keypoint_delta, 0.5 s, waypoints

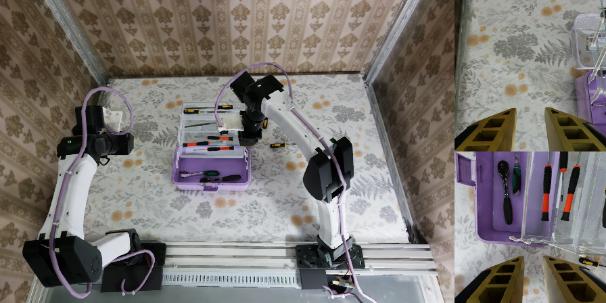R 16 773 473, -24 97 1, -8 -3 100, 17. L -357 744 457, 2 82 57, 100 1 -4, 25. Camera 954, -4 87 49, 100 5 0

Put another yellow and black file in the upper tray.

R569513536510502506510502497 L500500500505500500496500500
